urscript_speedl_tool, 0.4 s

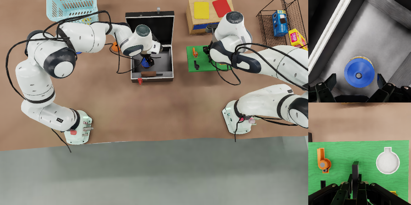R 331 1025 499, 1 100 0, 100 -1 4, 13. L -64 1157 529, -1 100 2, 58 2 -82, 89. Camera 1217, -1 98 20, 100 1 0

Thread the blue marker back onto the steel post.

speedl(in_tool([0.011, -0.090, 0.004, -0.01, 0.01, 0.00]), a=5) # right
rq_move(254) # right
speedl(in_tool([-0.018, -0.013, -0.124, 0.00, 0.00, 0.00]), a=5) # left
rq_move(0) # left
